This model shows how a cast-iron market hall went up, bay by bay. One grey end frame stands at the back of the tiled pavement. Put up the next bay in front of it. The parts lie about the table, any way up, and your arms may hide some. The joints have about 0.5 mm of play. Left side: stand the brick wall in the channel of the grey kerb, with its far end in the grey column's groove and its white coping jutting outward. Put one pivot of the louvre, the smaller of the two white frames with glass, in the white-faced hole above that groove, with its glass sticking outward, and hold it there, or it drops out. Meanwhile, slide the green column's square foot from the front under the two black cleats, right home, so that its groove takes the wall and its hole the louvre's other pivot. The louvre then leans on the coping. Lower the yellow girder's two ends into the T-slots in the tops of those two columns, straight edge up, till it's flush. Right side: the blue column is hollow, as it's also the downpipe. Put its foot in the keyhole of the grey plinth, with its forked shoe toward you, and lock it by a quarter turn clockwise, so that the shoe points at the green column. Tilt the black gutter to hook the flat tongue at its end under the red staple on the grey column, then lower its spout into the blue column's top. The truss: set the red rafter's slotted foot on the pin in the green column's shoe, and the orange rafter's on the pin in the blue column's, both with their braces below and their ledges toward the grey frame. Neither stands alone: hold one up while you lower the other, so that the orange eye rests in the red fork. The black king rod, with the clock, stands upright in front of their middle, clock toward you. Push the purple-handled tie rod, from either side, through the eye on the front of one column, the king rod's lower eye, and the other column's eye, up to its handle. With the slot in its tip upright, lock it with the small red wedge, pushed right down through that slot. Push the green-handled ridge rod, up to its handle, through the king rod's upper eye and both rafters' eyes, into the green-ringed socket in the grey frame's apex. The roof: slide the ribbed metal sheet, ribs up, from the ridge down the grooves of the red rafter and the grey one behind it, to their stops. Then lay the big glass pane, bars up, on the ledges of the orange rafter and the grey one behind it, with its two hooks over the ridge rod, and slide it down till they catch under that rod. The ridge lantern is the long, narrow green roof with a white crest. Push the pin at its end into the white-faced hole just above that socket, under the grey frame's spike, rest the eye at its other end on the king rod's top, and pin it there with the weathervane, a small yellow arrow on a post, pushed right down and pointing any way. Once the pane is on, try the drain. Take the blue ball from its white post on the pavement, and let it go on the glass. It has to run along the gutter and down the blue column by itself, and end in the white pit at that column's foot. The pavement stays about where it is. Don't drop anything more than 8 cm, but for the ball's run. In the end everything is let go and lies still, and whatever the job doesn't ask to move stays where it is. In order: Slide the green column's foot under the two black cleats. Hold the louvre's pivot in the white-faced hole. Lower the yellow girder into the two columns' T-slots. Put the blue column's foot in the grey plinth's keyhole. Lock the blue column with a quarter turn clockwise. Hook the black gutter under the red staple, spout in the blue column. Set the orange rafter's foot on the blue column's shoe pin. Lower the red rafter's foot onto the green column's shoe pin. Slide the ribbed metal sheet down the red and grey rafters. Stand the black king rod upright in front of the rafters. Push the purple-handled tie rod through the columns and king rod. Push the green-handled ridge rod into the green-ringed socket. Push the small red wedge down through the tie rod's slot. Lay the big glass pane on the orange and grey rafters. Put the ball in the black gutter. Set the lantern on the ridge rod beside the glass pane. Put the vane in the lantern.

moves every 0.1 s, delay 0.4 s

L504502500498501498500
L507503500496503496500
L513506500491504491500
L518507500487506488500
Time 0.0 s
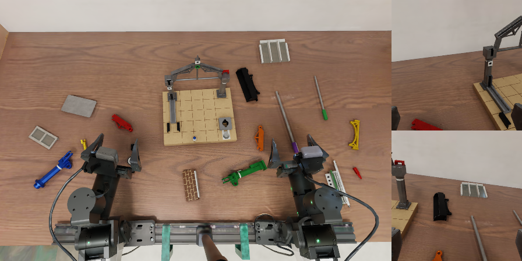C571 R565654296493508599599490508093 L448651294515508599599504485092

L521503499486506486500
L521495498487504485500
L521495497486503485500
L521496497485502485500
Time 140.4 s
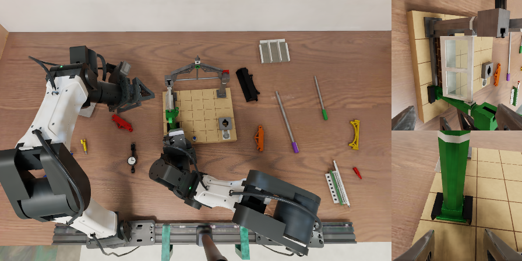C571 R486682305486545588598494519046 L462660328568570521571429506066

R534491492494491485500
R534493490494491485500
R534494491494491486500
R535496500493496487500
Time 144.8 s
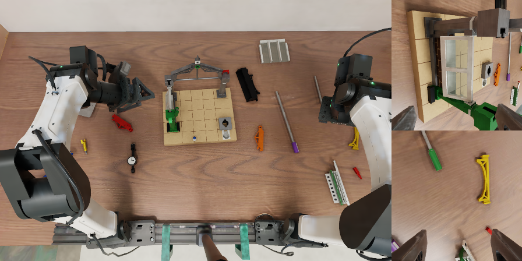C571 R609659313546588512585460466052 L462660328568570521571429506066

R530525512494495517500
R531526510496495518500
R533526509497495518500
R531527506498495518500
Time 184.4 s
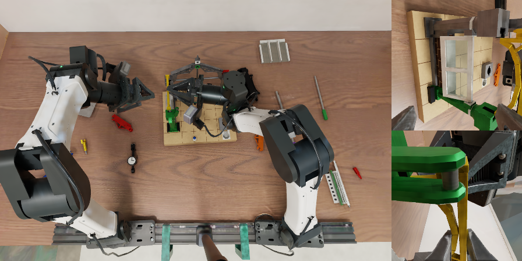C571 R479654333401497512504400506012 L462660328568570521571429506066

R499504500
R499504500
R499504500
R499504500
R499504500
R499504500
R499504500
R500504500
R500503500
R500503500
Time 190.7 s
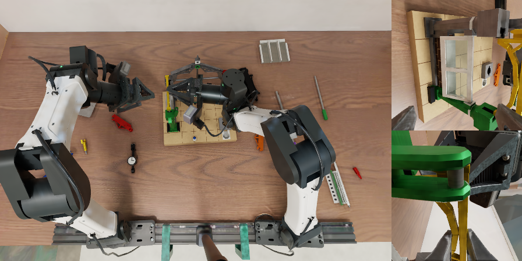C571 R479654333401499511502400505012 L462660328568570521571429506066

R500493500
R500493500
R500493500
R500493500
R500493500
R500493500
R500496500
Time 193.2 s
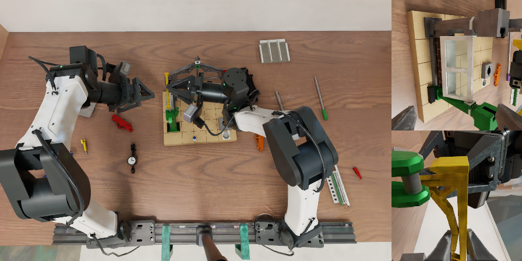C571 R479651333401497511504400504012 L462660328568570521571429506066

hold
hold
R500502500
R500502500
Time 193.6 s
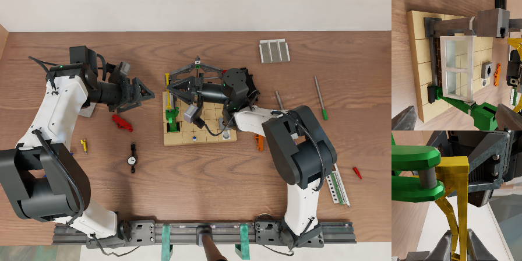C571 R479652333401497511503400505012 L462660328568570521571429506066

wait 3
R500503500
R501503500501499500490
R501503500
hold
hold
R500498499
R500498499
R500498499
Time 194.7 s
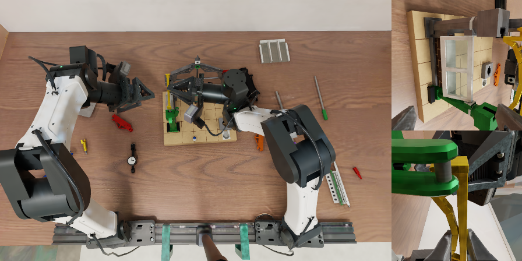C571 R480654334401497511503400505012 L462660328568570521571429506066

hold
hold
hold
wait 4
R498501499
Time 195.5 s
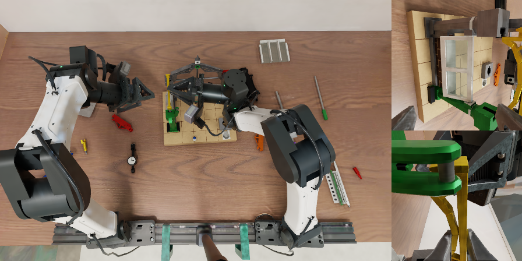C571 R480654333401497511503400505012 L462660328568570521571429506066

R497504498
R497506498
R497507498
R497508498
R497507498
R497507498
R497507498
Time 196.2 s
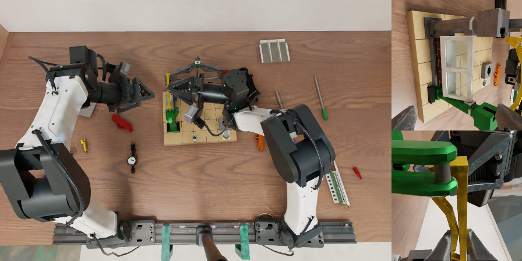C571 R480653333401496510504400503012 L462660328568570521571429506066

R497507498
R498505498
R499503499
R499502499
R499502499
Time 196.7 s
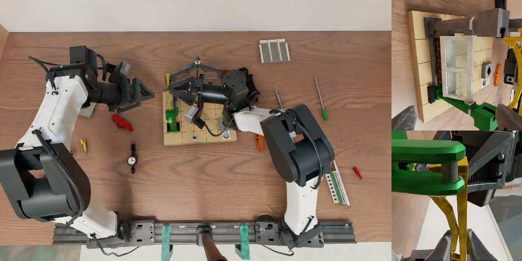C571 R480654333401497510504400503012 L462660328568570521571429506066

R499502499
R499502499
R499502499
R499502499
R499502499
R499502499
R499502499
R499502499
R499504499
R499506499498500500490
R499506499
R499502500
R499498500
R499496500
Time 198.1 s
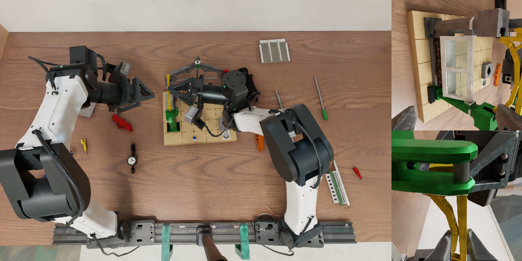C571 R480655333401497511503400504012 L462660328568570521571429506066

R499497500
R499497500
R499496500
R499497500
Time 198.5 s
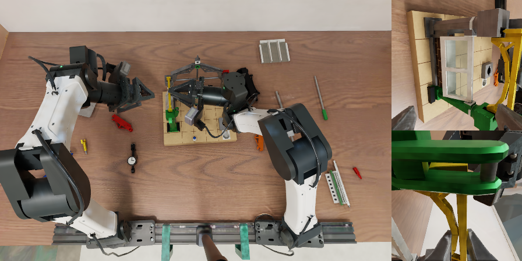C571 R480657333401498511503400505012 L462660328568570521571429506066

R499496500
R499496500
R499497500
R499497500
R499497500
R499496500
R499496500
R499501500
R499505500
R499505500
R499506500
R499506500
R499506500
R499507500
R499509500
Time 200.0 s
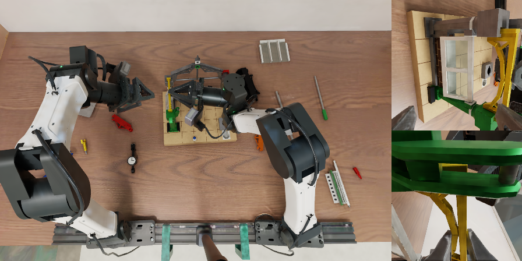C571 R480659333401497511503400504012 L462660328568570521571429506066

R499511500
R499511500
R499511500
R499511500
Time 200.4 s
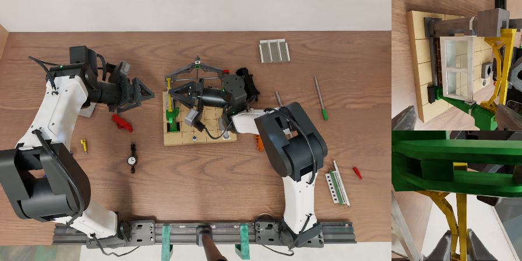C571 R480659333401496511504400503012 L462660328568570521571429506066

R499511500
R499511500
R499511500
R499510500
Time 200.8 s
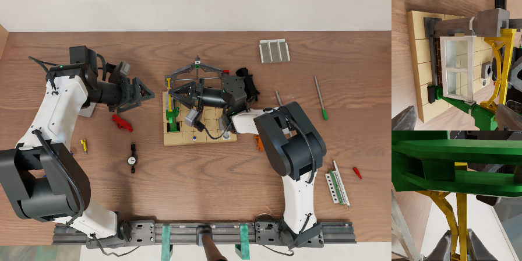C571 R480659333401496511505400503012 L462660328568570521571429506066

R499510500
R499510500
R499510500
R499510500
R499510500
R500510500
R499510500
R499510500
R499502500
R499494500
R500493499497499499490
R501494498496499499490
R500493497
R498488497
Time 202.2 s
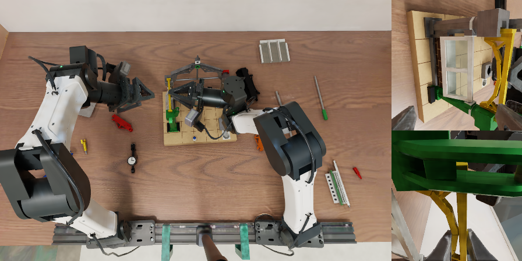C571 R480659333401496511505400503012 L462660328568570521571429506066

R498489499502501501490
R497489501504502501490
R500489502505502501490
R502489502506501501490
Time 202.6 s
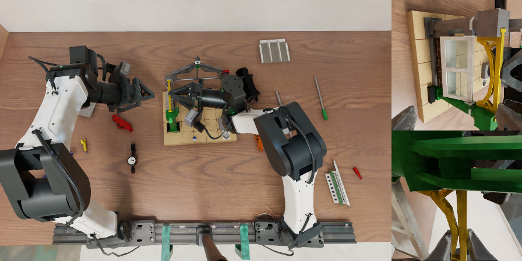C571 R479661333401498511502400508012 L462660328568570521571429506066

R502490500504499501490
R502490498502498501490
R500490497500498501490
R498491497499499502490
R498491499498500502490
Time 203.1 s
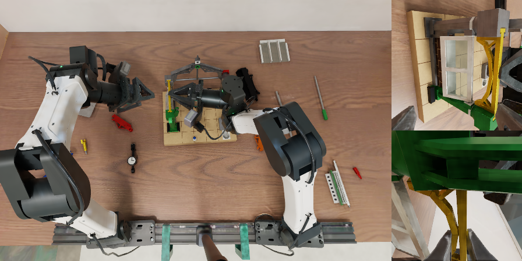C571 R479662333401499512502400506012 L462660328568570521571429506066

R498492502498502502490
R500492502499501501490
R502493502501501501490
R502493500503499501490
R502494498504498501490
R500494497503498501490
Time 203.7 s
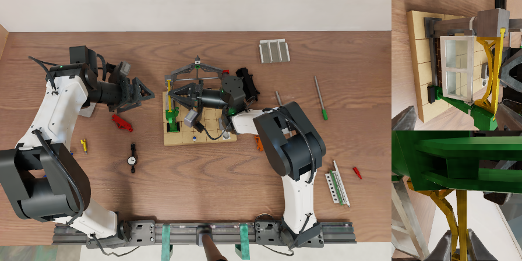C571 R479662333401498512502400506012 L462660328568570521571429506066

R498494497
R498495500501500501490
R498495502499502501490
R500495502
R502495502498501501490
R501495501499500501490
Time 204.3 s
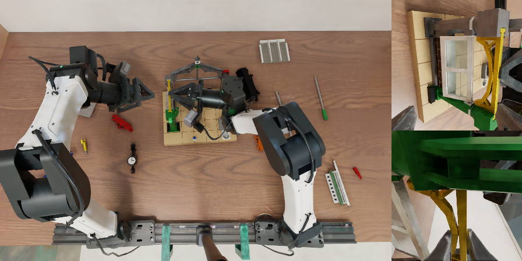C571 R479662333401498512503400506012 L462660328568570521571429506066

R500495499501500501490
R500495499
R500495499
R500495499
R500495499
R500495499
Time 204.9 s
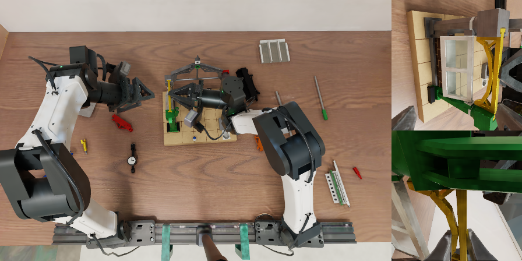C571 R479662333401498512503400506012 L462660328568570521571429506066

R500496499
R500496499
R500496499
R500496500
R500496500
R500496500
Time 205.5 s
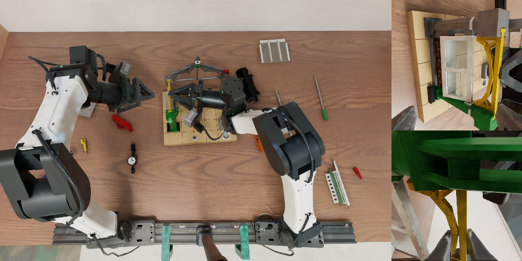C571 R479662333401497512503400505012 L462660328568570521571429506066

R500496500
R500496500
R500497500
R499499500
R500499500500500500520
R500499500500500500520
R499499500500500500515
R499498501
R500498501
R500498502
R500498502
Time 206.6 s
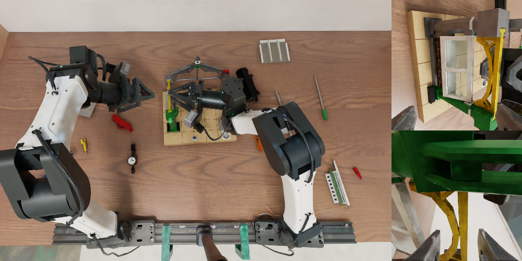C571 R479662333401497512503400506030 L462660328568570521571429506066

R500498502
R500498502
R500498502
R500498502
R500498501
R500498502
R500498502
R500498502
R500498501
R500498502
R500498502
R500498501
R506498502 L493502497500503503500
R512498503 L486505493499505505500
R520499501 L473508488500509510500
R526500499 L463511488501512514500
R526498499 L466512491502512513500
R528494494 L465514490503515515500
R529492489 L463515486501516516500
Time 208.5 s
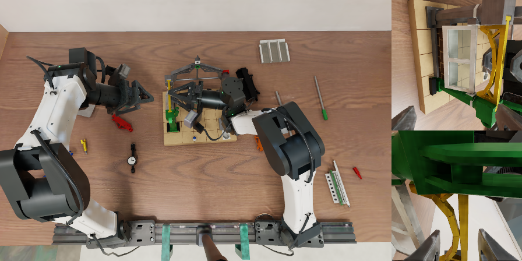C571 R480662333401498512503400506030 L460660324568572516572431507066

R527489488 L465514487501515514500
R527486488500500501520 L462514486501515515500
R528485487498500500520 L460515483500516516500
R526485488498500500509 L464513485499515515500
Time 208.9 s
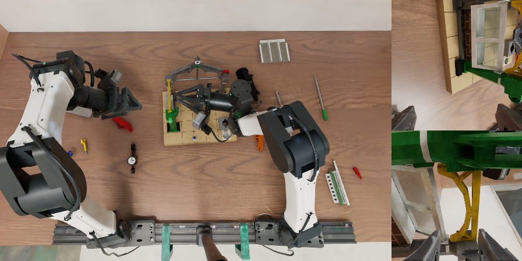C571 R488666332401499513502400508030 L450663318560580507580440499066

R526485493494501500500 L462514484499516515500
R526488495488501499500 L459515482498516516500
R523489496488501499500 L462513483498514514500
R524487496488502499500 L461514481496515515500
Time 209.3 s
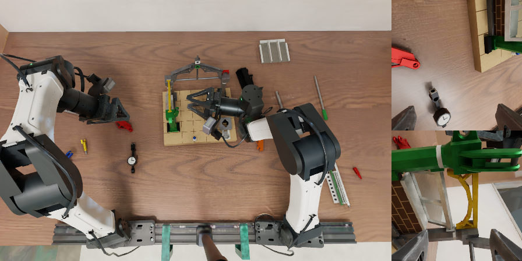C571 R495665328401500514502401511050 L440666313550587499586450489066

R524488496486502498500 L460515477495516515500
R522488497489502499500 L464514478495515513500
R523486497490502499500 L463515475494515514500
R524489496487503499500 L462517473493516514500
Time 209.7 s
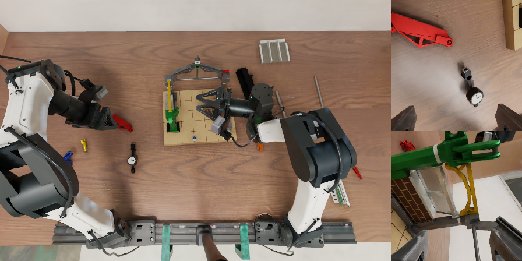C571 R502665328402505517499404527050 L429669308538592493590462477066

R523488496489502499500 L465515474493514513500
R523486497490502500500 L462513474494515514494
R523487497490502499500 L461513473494516515494
R520485498493502500500 L464510474495514514500
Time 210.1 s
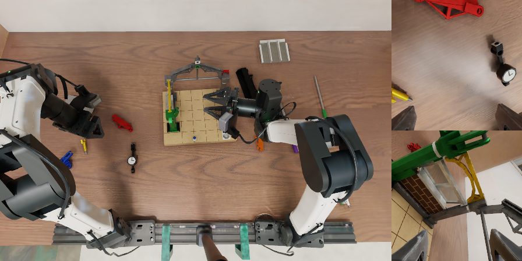C571 R508666327403513519497411546050 L419672302525596486590472466066

R520481501496501500500 L463507473495515515500
R521480502495501500500 L460505473495516516500
R519478504498501500500 L464503474495514515500
R519475506499501500500 L463504472493515515500
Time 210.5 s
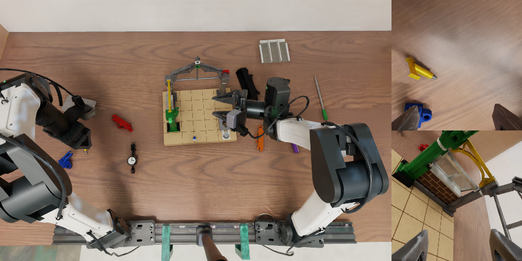C571 R515668326404521520497423563050 L408677296511597480588481456061

R520476505497501500500 L461504471493516516500
R518476506500501500500 L466503474493514514500
R520476507499501500500 L472501476493512512500
R522477506496502500500 L476500479494511511500
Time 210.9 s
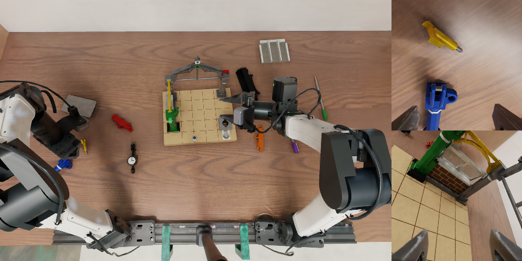C571 R520668324406528519497436577050 L398680290496598478583491445061

R527477508494503499500 L483498483495508508500
R528479508493504498500 L490496487495505505500
R529483509492504497500 L494496491497503504500
R531489509490504496500 L495497493498501503500
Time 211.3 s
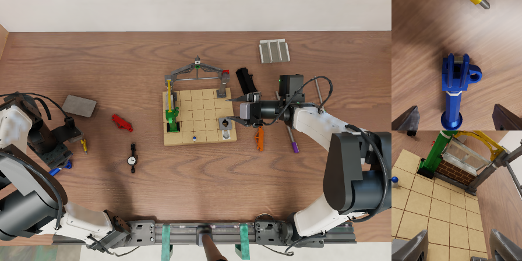C571 R526668324407534517498451587050 L389682285482596477577499436061

R532493509488504496500 L496497493498501503500
R530495510490504496500 L496497493498500503500
R523495510496503497500 L497497494498500503500
R520495509497503497500 L497497494498500503500
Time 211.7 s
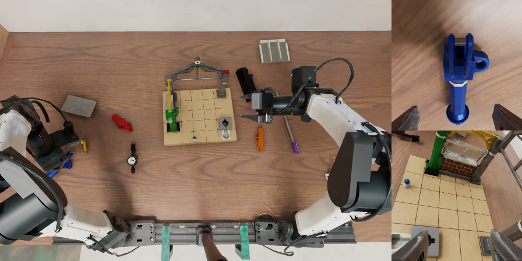C571 R534664323409540513501471596050 L387682283479595476574499433061

R518495507496503498500 L497497494
R518495508496503498500 L497497494
R517496507497503498500 L497497494
R515496507498502499500 L497497494
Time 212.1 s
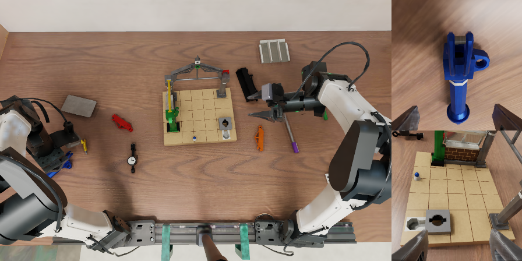C571 R541663323412546509504487599050 L387682283479595475574499433061

R515496506498502499500 L498497495
R515495507498502499500 L498498496
R514495507498502499500 L499499498
R511495507
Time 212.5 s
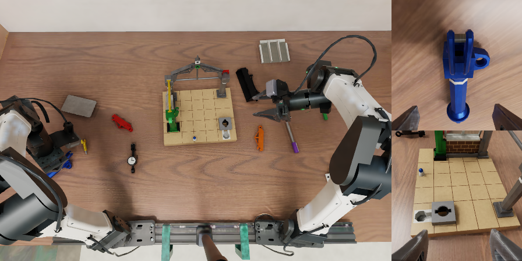C571 R545663323413549507506496600050 L387682283478594475574499433061

R508496507
R506496506503502501500
R506495506503502501500
R506495506503502501500
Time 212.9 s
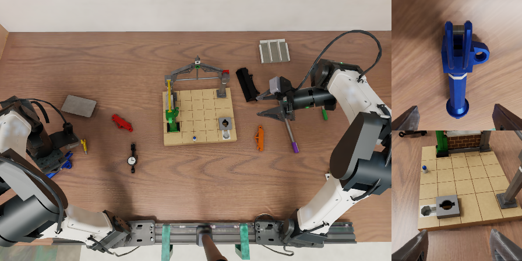C571 R548663324414551505507503600050 L387681282476594474574500432061

R506495506503501501500
R506495506503501501500
R506495506503502501500
R506495506504502501500
R506495506504502501500
R506495506504502501500
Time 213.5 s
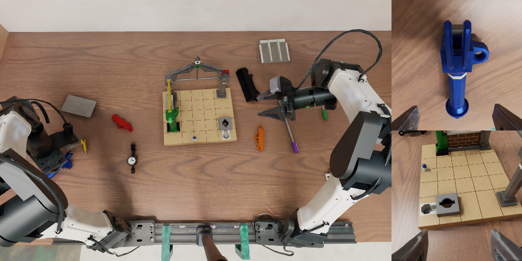C571 R548663324414551504507503600050 L387682282476594474574500432061

R505495505503502501500
R505494505503502501500
R505494505503502501500
R506494505503502501500
R506494505503502501500
R506495506504502501500
R506495506504502501500 L499505499
R505494506503502501500 L498510497
R505494505503502502500 L496517495
R505494505503502501500 L496520494500500499500
R505495506504502501500 L497521494
R506494506504502501500 L500517495
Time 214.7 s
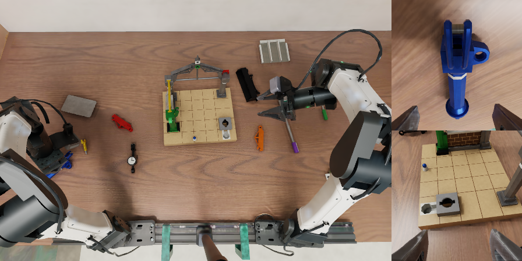C571 R548663323414551504507503600050 L386683282476594475574501433061

R505494505503502502500 L501516496499501498500
R505494505503502502500 L500517497
R505494506503502501500 L500517496498501498500
R506495506504502501500 L501517496498501497500
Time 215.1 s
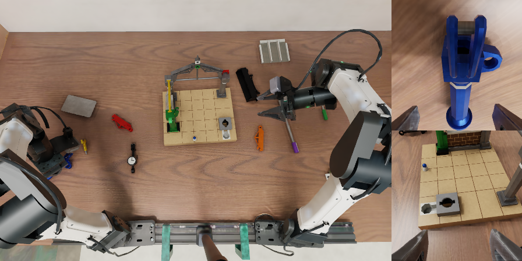C571 R548663323414551504507503600050 L384687280475594476574503433061

R506494506504502501500 L501518496497501497500
R505494505503502501500 L502516497497501497500
R505494505503502501500 L502515497497501497500
R505494506504502501500 L501515497498500497500
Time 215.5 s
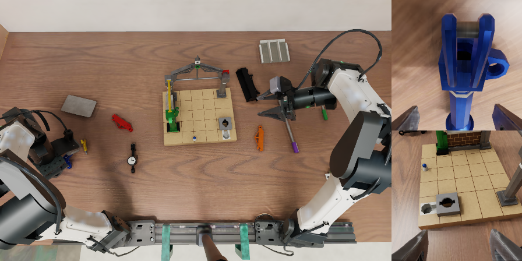C571 R548663323414551504507503600050 L384689280473594478574505433061

R506494506504502501500 L502514497498500497500
R505494505503502502500 L503513497497500497500
R505494505503502502500 L503511498497500497500
R505494506504502501500 L503511499498500497500
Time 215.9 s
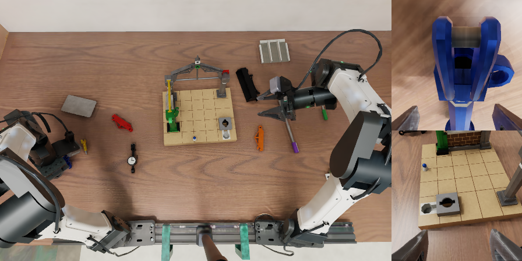C571 R548663323414551504507503600050 L383691279473594478574505433061

R505494506504502501500 L503510499498500497500
R505494505503502502500 L503510499498500497500
R505494505503502502500 L503510499498500497500
R505494506503502501500 L503510499498500497500
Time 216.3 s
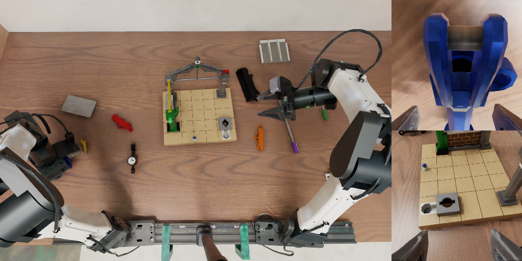C571 R548663323414551504507503600050 L383692279474594477574504433061

R505494506504502501500 L503510499498500497500
R505494506504502501500 L502507500
R505494505503502502500 L501504501
R505494505503502502500 L500502501
R505494505503502501500 L500501502
R505494506504502501500 L500501502
